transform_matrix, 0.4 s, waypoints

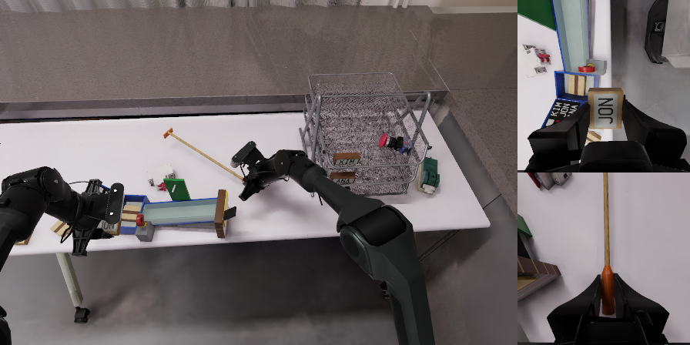R 487 -2 47, 34 44 -83, 80 -60 1, 16. L 317 320 141, 17 -9 -98, -98 2 -17, 41. Camera 7 -2 773, 57 -4 -82, -4 -100 1
right matrix: 0.489 0.803 0.341 0.487 0.669 -0.596 0.444 -0.002 0.559 0.011 -0.829 0.047; gripper: 0.016
left matrix: -0.037 -0.985 0.171 0.317 -0.996 0.022 -0.090 0.320 0.084 -0.173 -0.981 0.141; gripper: 0.041

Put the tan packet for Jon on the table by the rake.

right matrix: 0.512 0.797 0.320 0.486 0.682 -0.603 0.414 -0.007 0.523 0.006 -0.852 0.012; gripper: 0.000
left matrix: -0.038 -0.983 0.177 0.317 -0.996 0.022 -0.088 0.320 0.083 -0.180 -0.980 0.141; gripper: 0.035
